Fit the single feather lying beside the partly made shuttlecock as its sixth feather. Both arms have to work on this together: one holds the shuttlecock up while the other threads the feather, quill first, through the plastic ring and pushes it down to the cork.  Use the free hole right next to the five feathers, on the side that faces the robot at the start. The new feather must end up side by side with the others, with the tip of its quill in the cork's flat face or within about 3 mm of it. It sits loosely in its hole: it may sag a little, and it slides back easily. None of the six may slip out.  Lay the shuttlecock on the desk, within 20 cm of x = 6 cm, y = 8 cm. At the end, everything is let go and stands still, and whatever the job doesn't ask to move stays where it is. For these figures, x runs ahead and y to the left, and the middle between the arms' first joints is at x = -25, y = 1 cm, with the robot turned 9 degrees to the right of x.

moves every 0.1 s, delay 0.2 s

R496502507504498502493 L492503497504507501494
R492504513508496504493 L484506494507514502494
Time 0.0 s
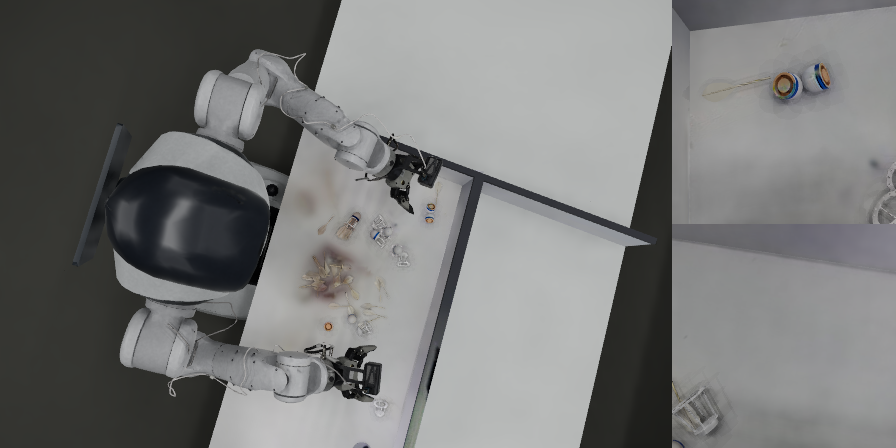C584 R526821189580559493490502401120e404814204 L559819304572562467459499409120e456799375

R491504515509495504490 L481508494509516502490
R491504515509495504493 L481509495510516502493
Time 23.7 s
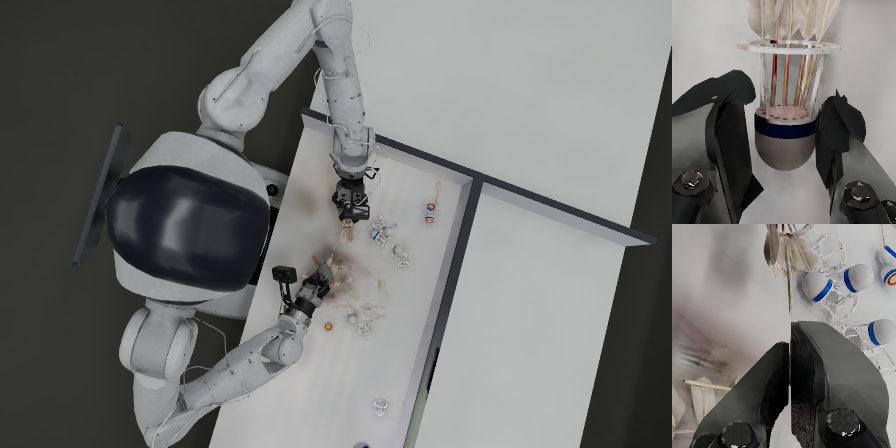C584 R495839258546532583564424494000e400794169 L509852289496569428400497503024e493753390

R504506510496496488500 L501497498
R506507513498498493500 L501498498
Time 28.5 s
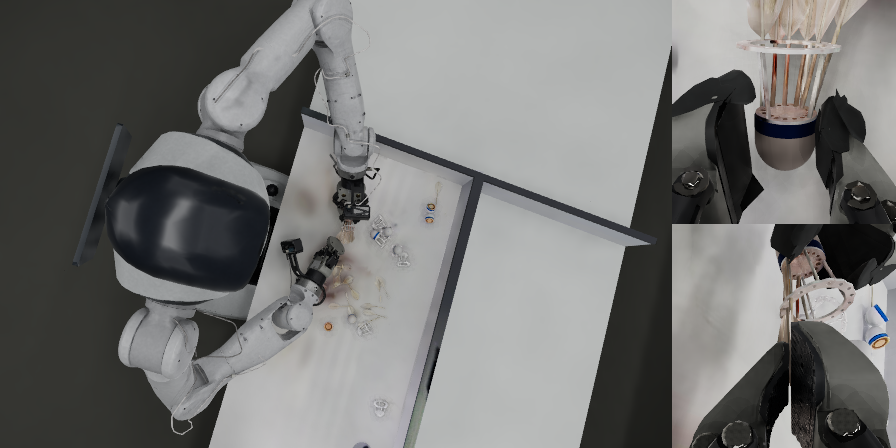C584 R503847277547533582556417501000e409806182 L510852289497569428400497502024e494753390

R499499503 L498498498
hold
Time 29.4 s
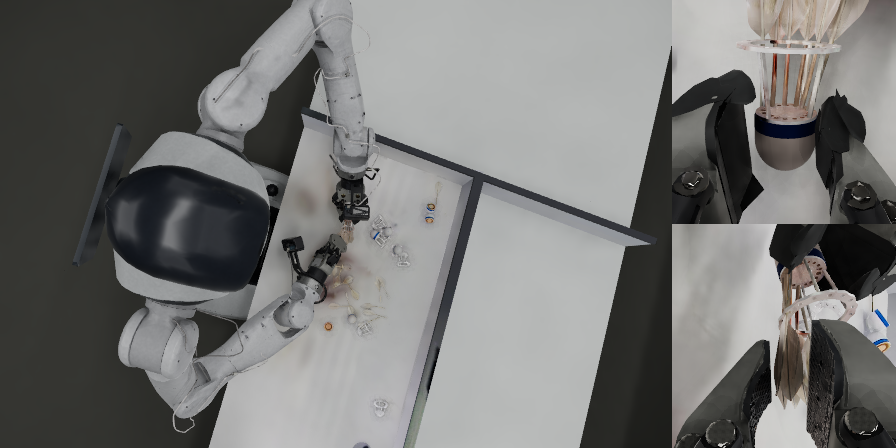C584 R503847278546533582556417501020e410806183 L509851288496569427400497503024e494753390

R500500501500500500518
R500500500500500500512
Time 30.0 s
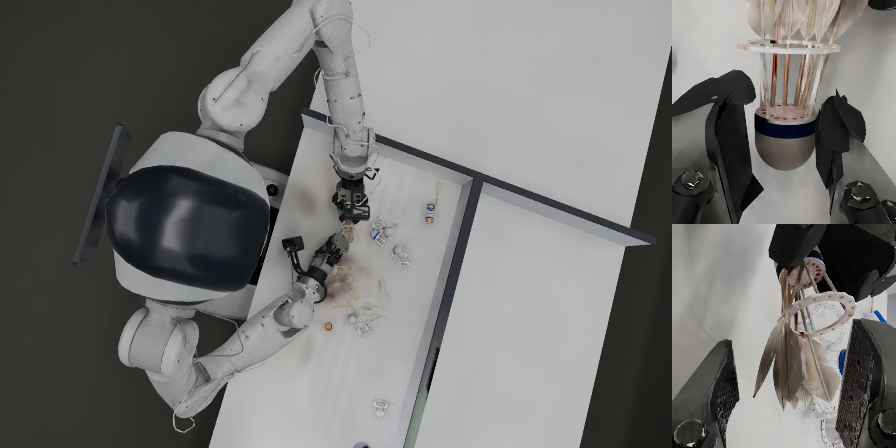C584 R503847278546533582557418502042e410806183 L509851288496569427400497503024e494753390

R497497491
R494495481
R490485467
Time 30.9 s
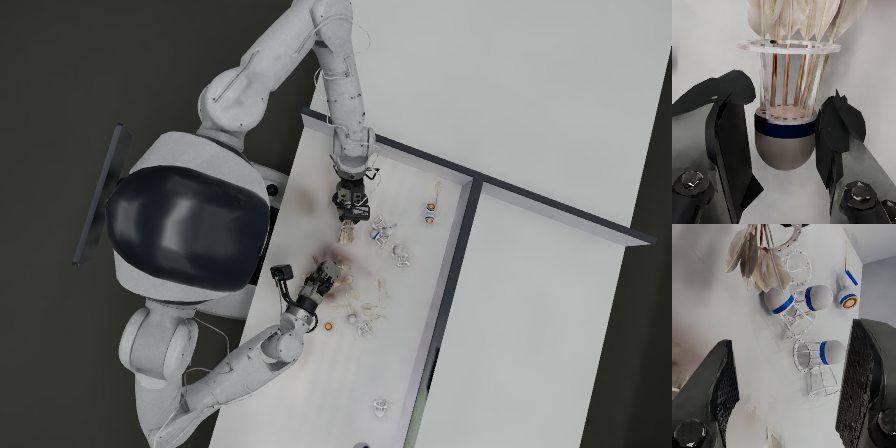C584 R496834257546533582556417502042e401792167 L509851288496569427400497503024e494753390

hold
hold
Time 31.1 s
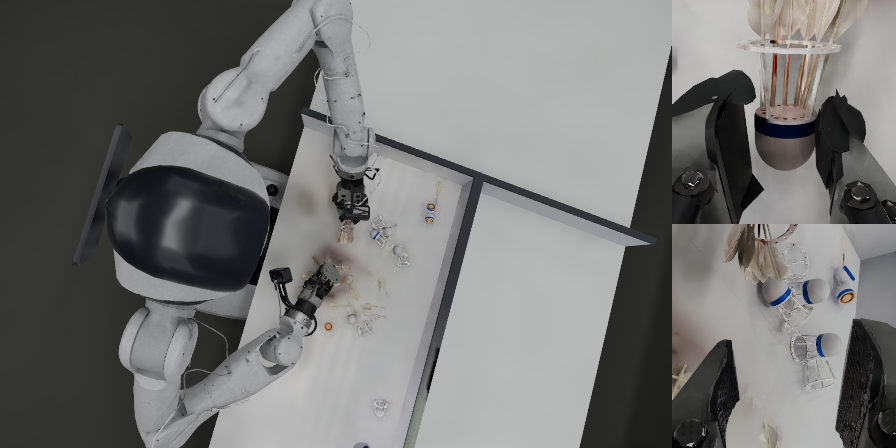C584 R496833257546533583556417502042e401792167 L509851288496569427400497503024e494753390

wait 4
L500504500502499499500
L500508500504499498500
L497509498504500499500
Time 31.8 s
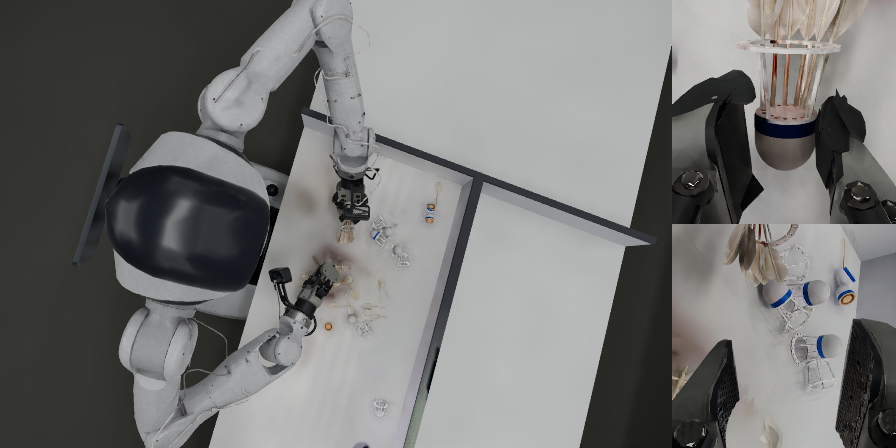C584 R496833257546533583556417501042e400792167 L510852289498570428400498501024e494753389

L497509498504500499500
L497509498504500498500
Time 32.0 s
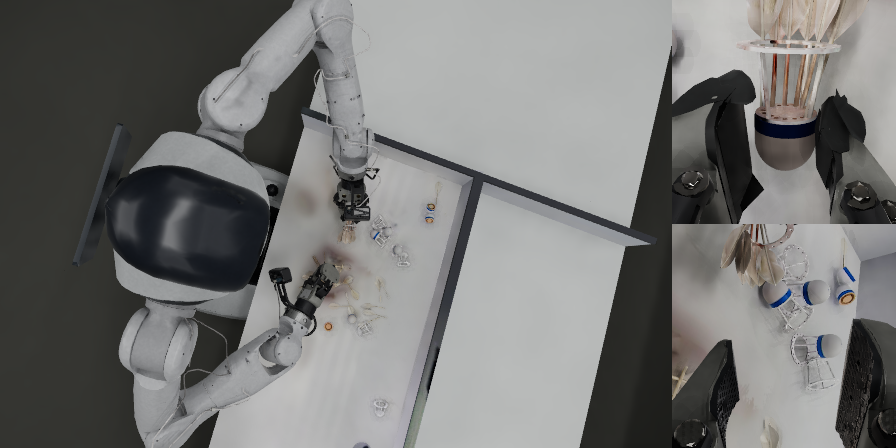C584 R496833257546533583556417501042e400792167 L510854289499572431400500501024e494754389

L496509498504500498500
L496510498504501499500
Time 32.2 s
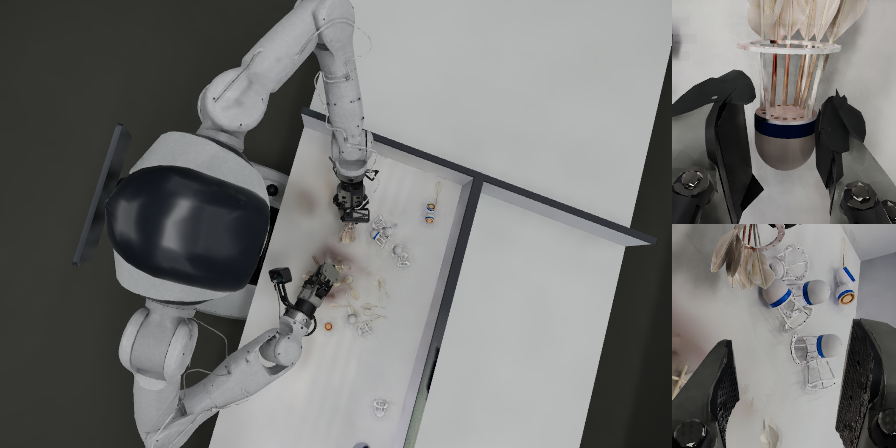C584 R496833257546533583556417501042e400792167 L511856289501575434400502500024e495754388

L497509498504501499500
L498506499503500499500
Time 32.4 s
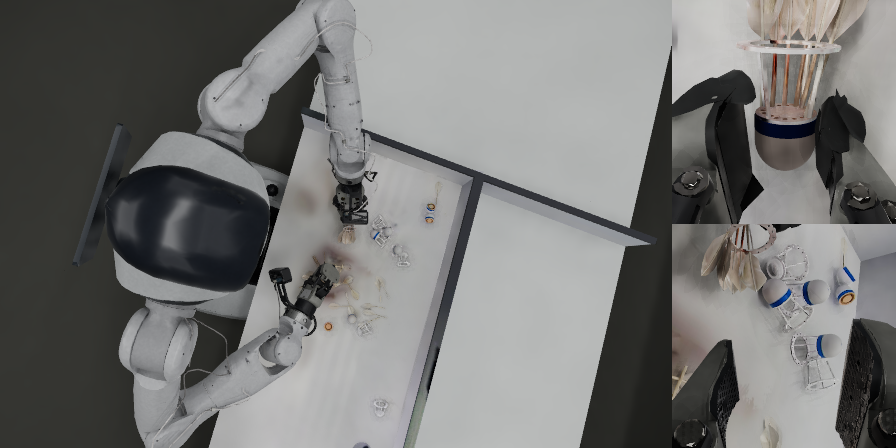C584 R496833257546533583556417501042e400792167 L510858289502576435400502500024e496755387

L497505499502500499500
L496507498503500499500
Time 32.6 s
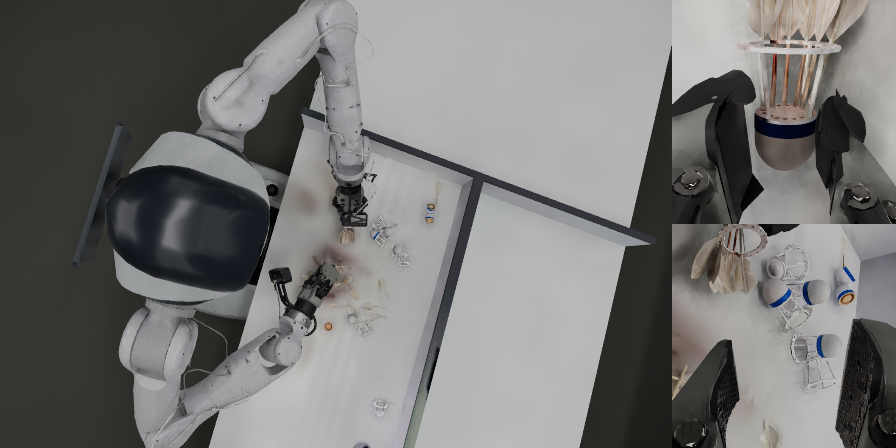C584 R496833257546533583556417501042e400792167 L511859289503578438400504500024e497756386

L496506498
L496505498
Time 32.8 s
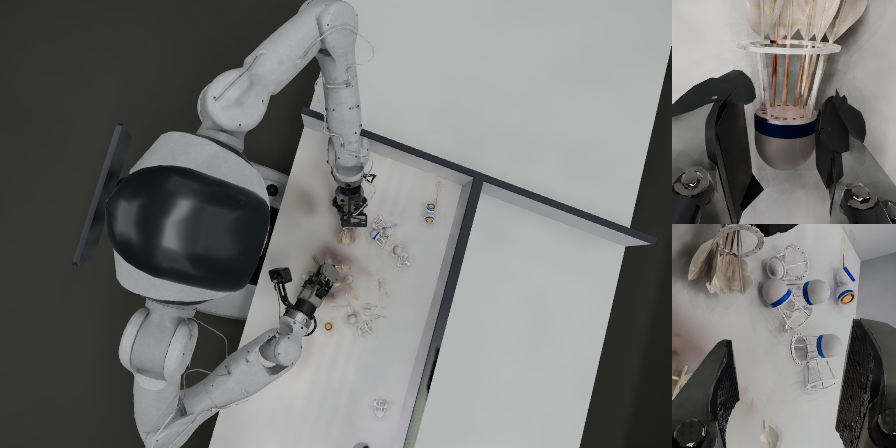C584 R496833257546533583556417501042e400792167 L511860289504580440400505500024e497756385

L498506499
L498504499500501500515
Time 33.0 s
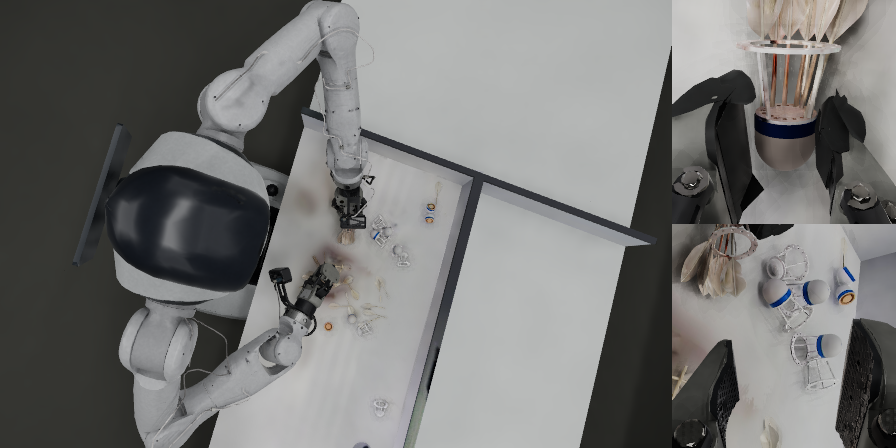C584 R496833257546533583556417501042e400792167 L510861289504580440400505500024e497757385

L498502498500501500515
L498500498500500500511
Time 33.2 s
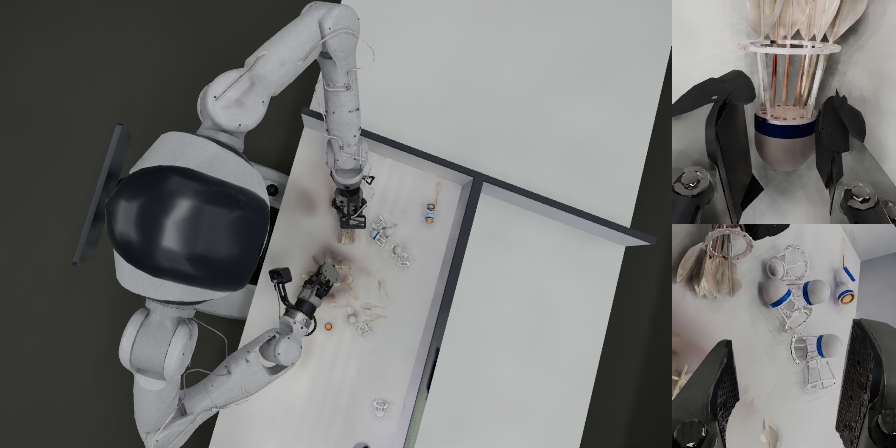C584 R496833257546533583556417501042e400792167 L510862289504580440400505500031e498757385

L498500499
L497500499
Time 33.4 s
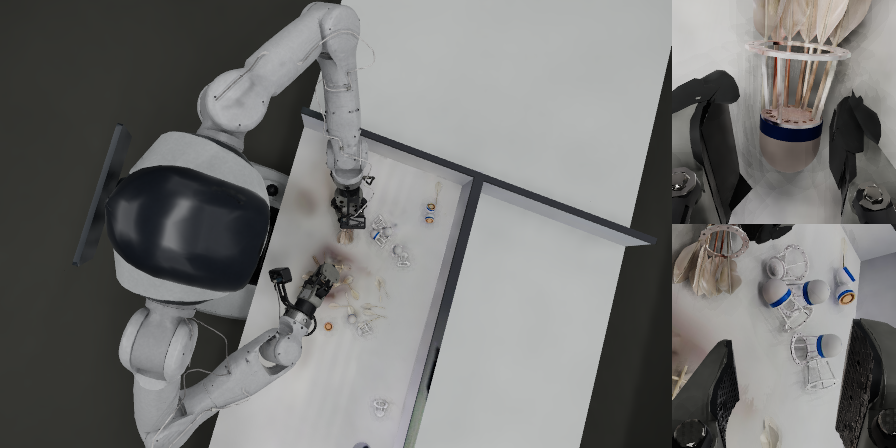C584 R496833257546533583556417501042e400792167 L511862289504580440400505500038e498757385

L498500499
hold
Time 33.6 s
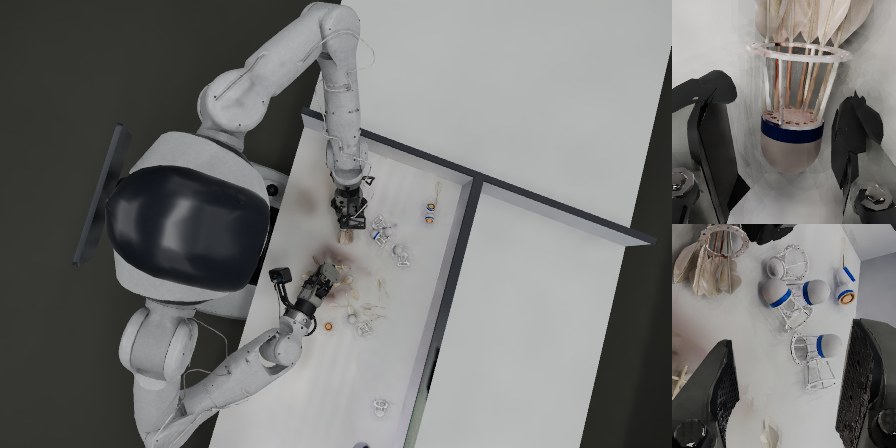C584 R496833257546533583556417501042e400792167 L510862289504580440400505500038e498757385

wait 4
L499491504
L499482508
L502471508495501501500
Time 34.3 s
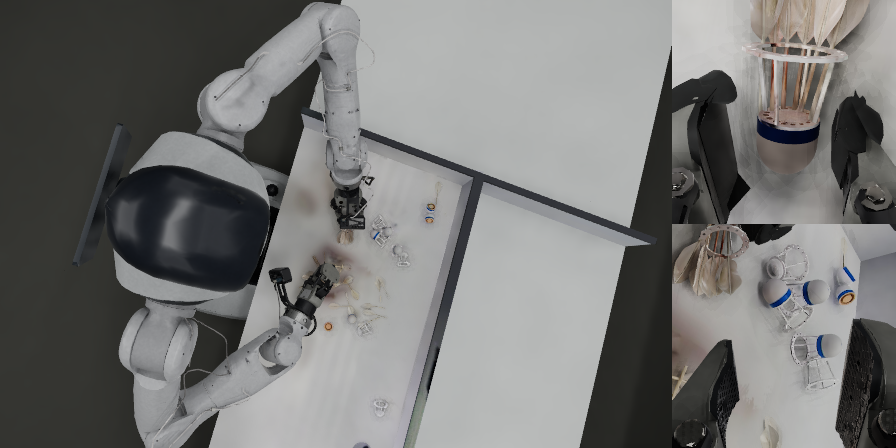C584 R496833257546533583556417501042e400792167 L509860290503580440400504501038e496756386

L503465505491501502500
L505463504488501502500
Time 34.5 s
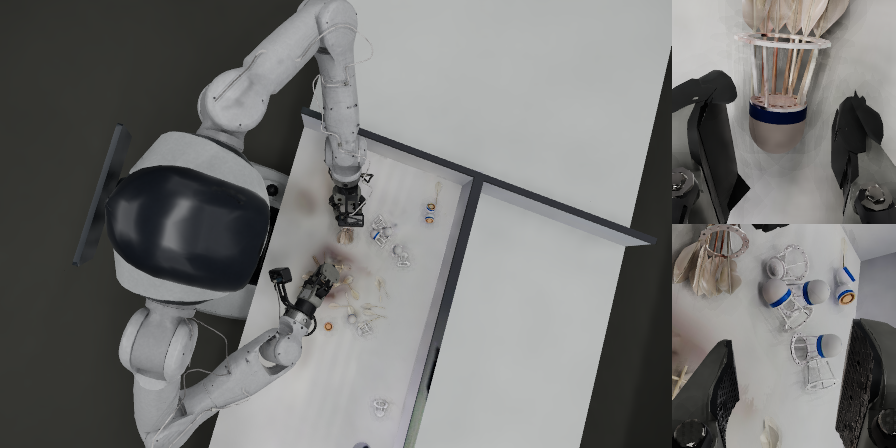C584 R496833257546533583556417501042e400792167 L508854291501577436400502502038e494753390

L504462501486502503500
L505478502491501501500
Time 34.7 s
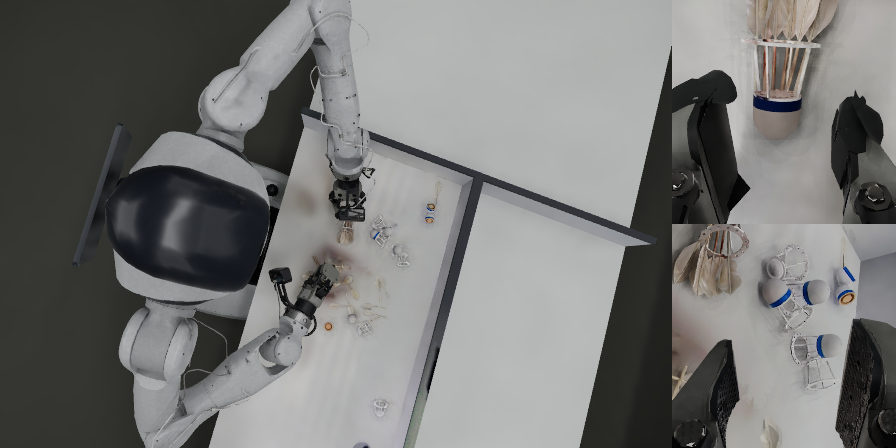C584 R496833257546533583556417501042e400792167 L508847291498571429400500503038e490750393

L506493502
L503500501
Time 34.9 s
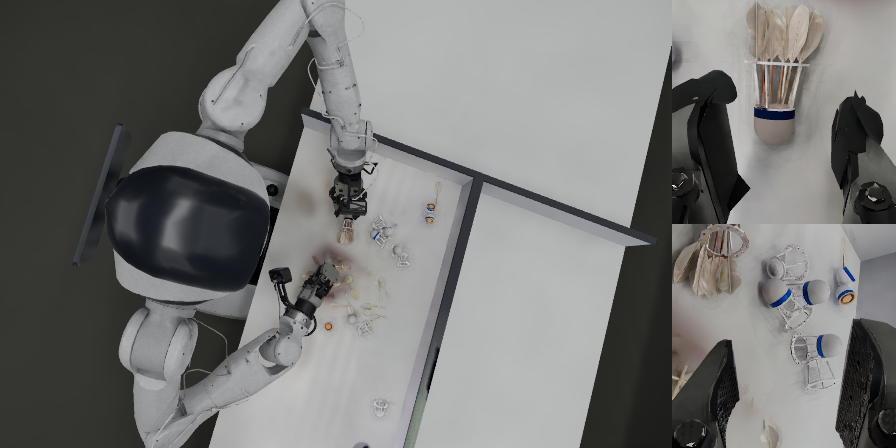C584 R496833257546533583556417501042e400792167 L509843291497567426400499504038e489749394

L502500501
L502500501
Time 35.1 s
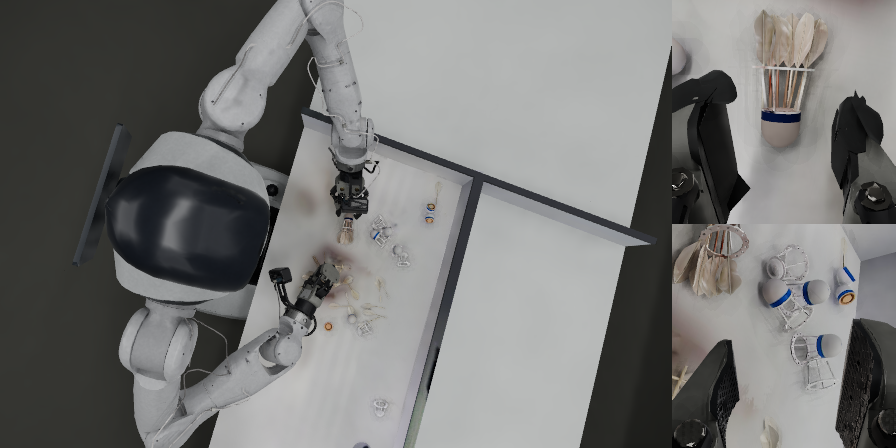C584 R496833257546533583556417501042e400792167 L509843291497567426400500504038e489748394

L502500501
hold
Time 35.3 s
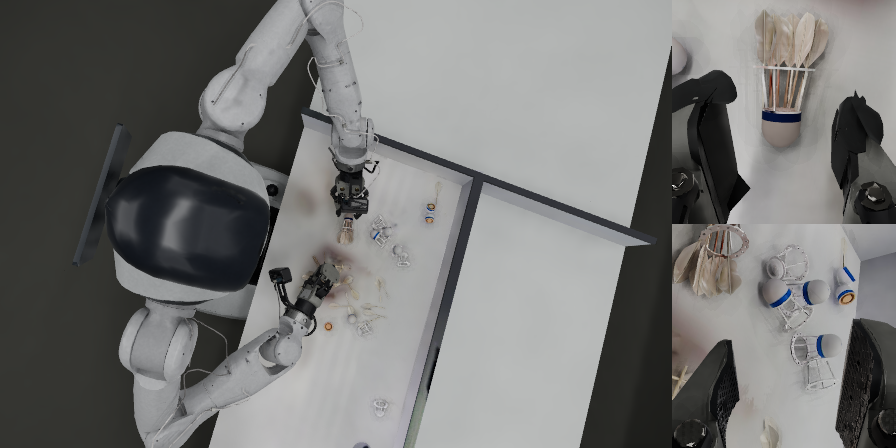C584 R496833257546533583556417501042e400792167 L509843291497567426400500504038e489748394

hold
hold
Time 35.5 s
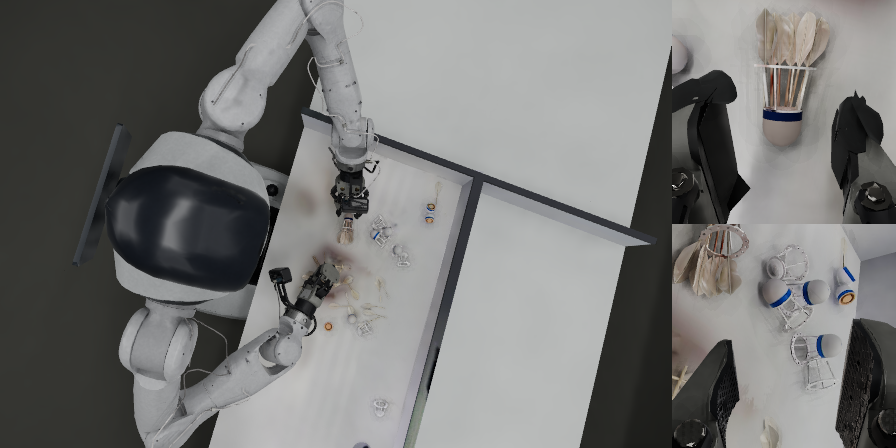C584 R496833257546533583556417501042e400792167 L509843291497567426400500504038e489748394

hold
hold
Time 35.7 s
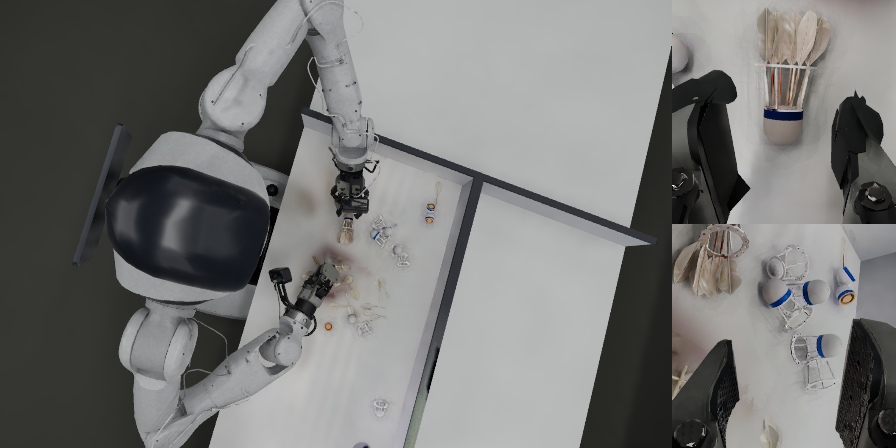C584 R496833257546533583556417501042e400792167 L509843291497567426400500504038e488748394

hold
hold
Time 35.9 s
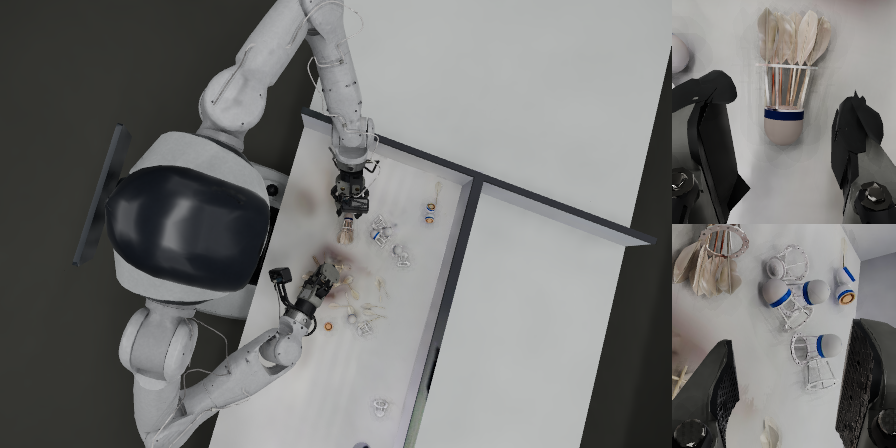C584 R496833257546533583556417501042e400792167 L509843291497567426400500504038e488748394

hold
hold
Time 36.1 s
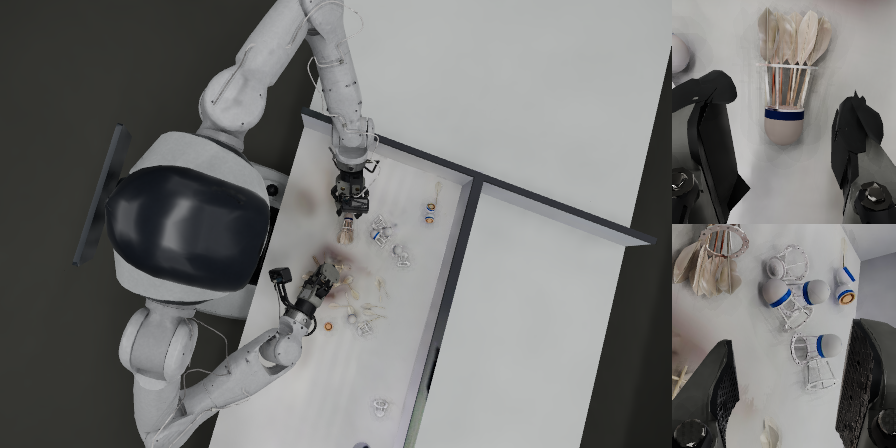C584 R496833257546533583556417501042e400792167 L509843291497567426400500504038e488748394

hold
hold
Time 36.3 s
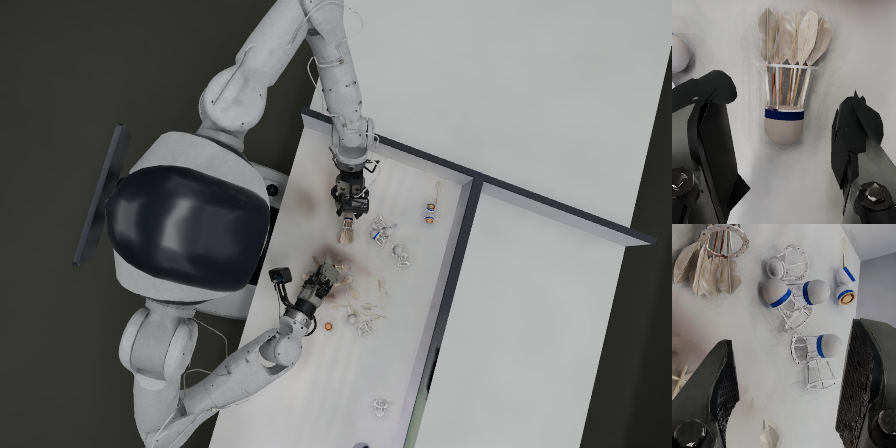C584 R496833257546533583556417501042e400792167 L509843291497567426400500504038e488748394

done
